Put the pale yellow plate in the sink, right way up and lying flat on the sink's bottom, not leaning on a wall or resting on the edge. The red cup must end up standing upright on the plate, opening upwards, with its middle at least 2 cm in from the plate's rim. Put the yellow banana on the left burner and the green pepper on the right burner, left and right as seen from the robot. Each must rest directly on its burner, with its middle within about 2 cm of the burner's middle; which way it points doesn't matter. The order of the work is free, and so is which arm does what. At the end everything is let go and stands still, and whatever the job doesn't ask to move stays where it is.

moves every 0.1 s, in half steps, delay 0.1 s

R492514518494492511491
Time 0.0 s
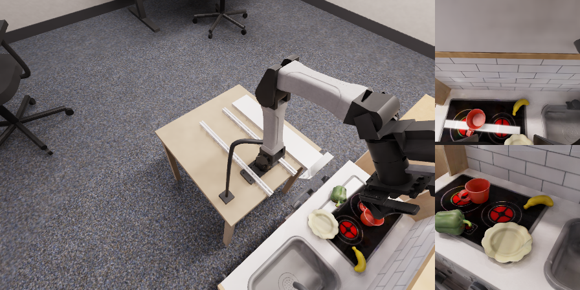C556 R602628289547568444423501437074

R483530534485482523491
R474546540481478533492
R468564534479478540494
R465572522478480543489
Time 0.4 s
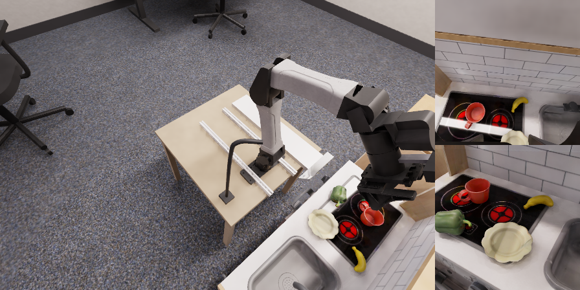C556 R601630294547566442428491431058

R462576519477480547494
R460572519475480548488
R461570517473480547495
R460570518473480547489
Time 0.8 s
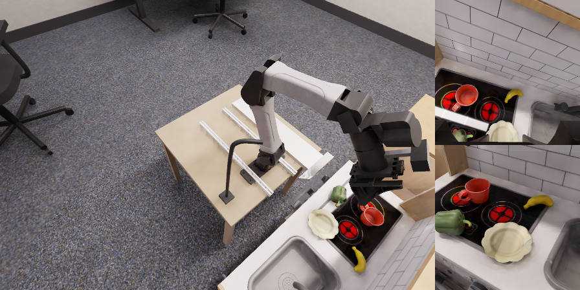C556 R598638298542567439441470425041

R459570516475480546495
R459570516475480546488
R460568518473480547495
R460568518474480549491
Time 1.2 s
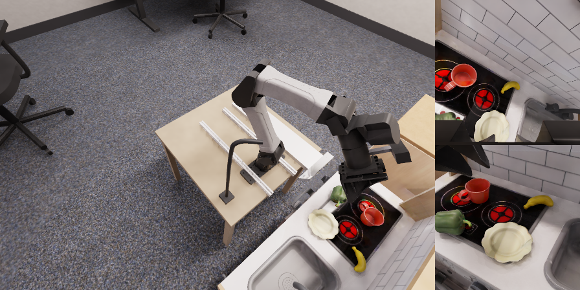C556 R594647301538565435457450425025

R459568516474482549500
R458566514473482547500
R459566516473482547500
R459564516471482547500
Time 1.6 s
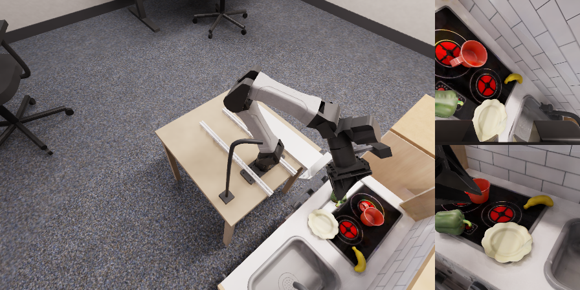C556 R590655305534563430476434429020

R459562516473482547500
R465546509478488538500
R466540507481492533500
R472536506481492529500
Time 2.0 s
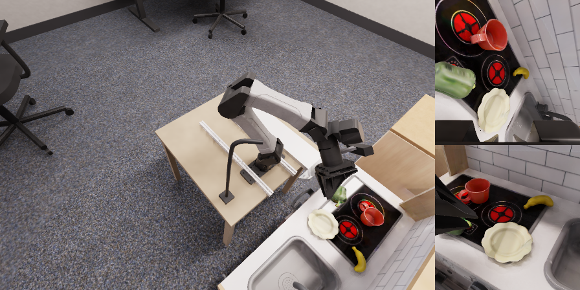C556 R587662308531560426495423436019

R469540510484492530500
R471538507487492528500
R478528504491496521500
R479526502490496519500
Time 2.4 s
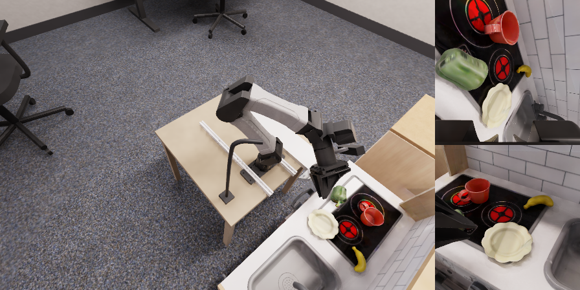C556 R585665309529557423506419442019

R480530503490496519500
R476536505489496521500
R478536504489496521500
R479530502491496521500
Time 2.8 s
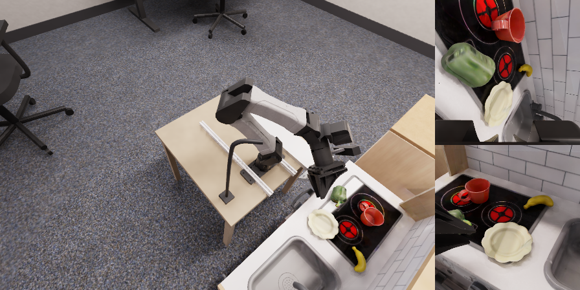C556 R584667310529555422510417445019

R481524501494498517500
R483522500495498515500
R485522501496498512500
R484522502499500513500
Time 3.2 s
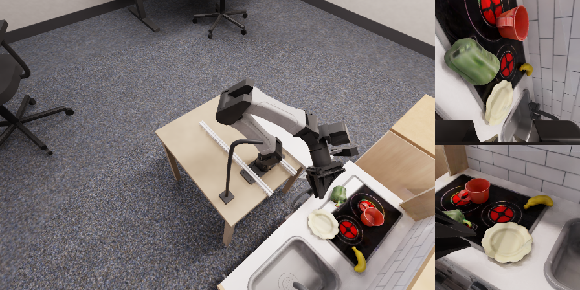C556 R583668310528554420513416448019

R484520502499500513500
R488516502499500509500
R490514502499500509500
R494510500500500506500
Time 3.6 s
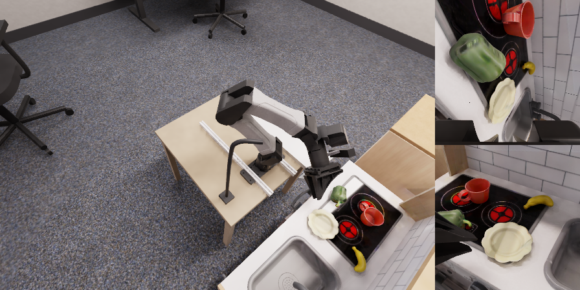C556 R582670310526554420515416448019

R497504499
hold
hold
hold
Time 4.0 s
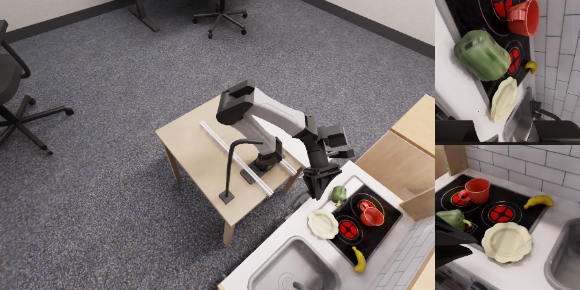C556 R582670310525554420517416449019

R493530494501502504500
R489554487
R489552489502502506500
R492542490502500506500
R505534492
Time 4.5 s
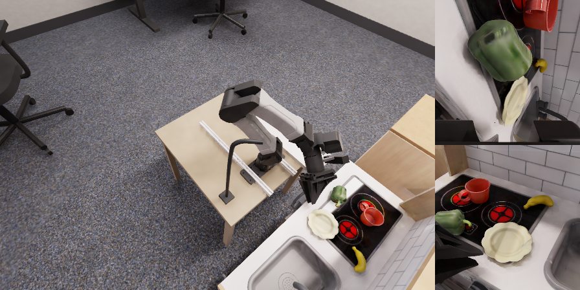C556 R580677309523554419519416449019

R505532490
R503530490
R506520487
R509512484
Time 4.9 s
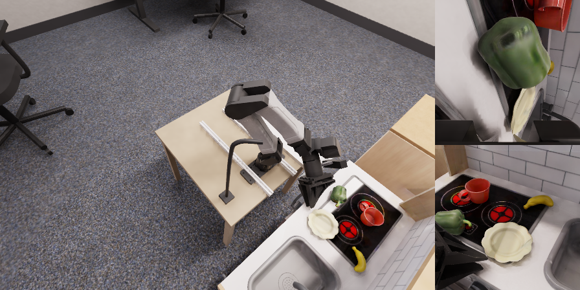C556 R581682307523554419519416450019

R508510482506498500500
R511510483506496500500
R510510488506496500500
R512508491506496500500
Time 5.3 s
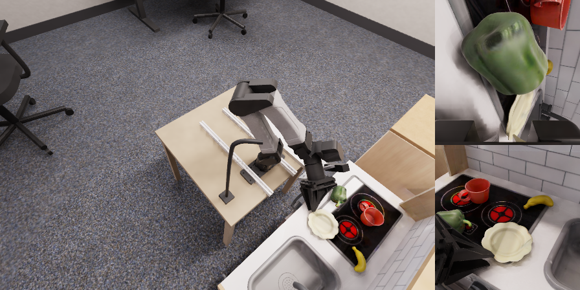C556 R581682304522553418518415450018

R512508491507496497500
R512508493507496495500
R513508495507496495500
R516502498506494493482
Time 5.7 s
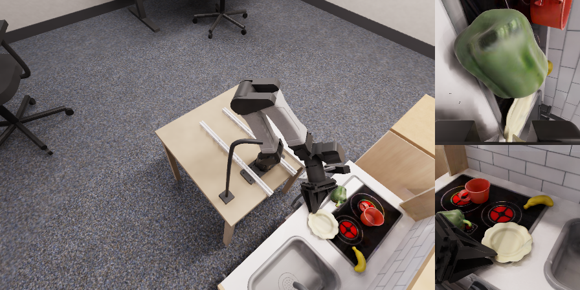C556 R581682302522553418520416450018

R522498500505494492482
R520496501505496492495
R519496499505496492500
R519496499505496492500
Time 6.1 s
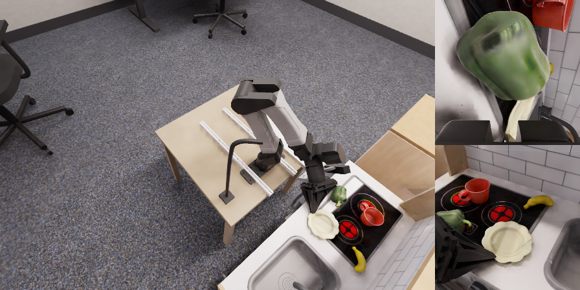C556 R582682302522554419520416450003

R519496499505496492500
R519496499505496492497
R519496499505496492497
R519494499503496492497
R515494501503498492497
R511496500502498495497
R506498500
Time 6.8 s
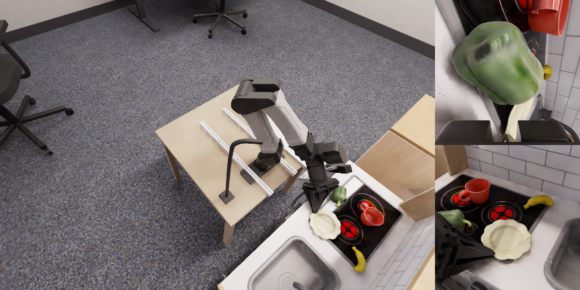C556 R584682302525555420519416449003

hold
hold
hold
R503462497498502494497
R506426493497502493497
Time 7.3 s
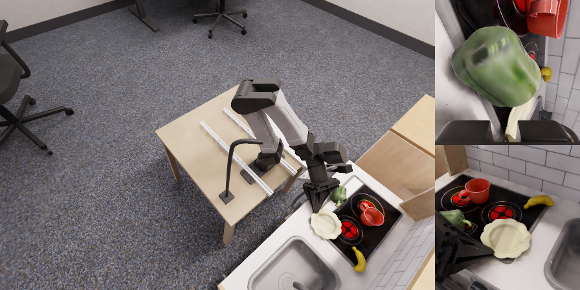C556 R584682302525556421520417448003

R494394472498512490497
R479378450500522489498
R464412434502524495500
R461450427504518500500
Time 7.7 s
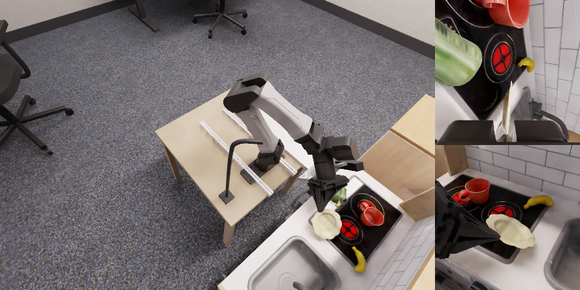C556 R582668298521558421512418444001

R458484430508510510500
R460508430511506513500
R466512427510504509500
R467514425507504508500
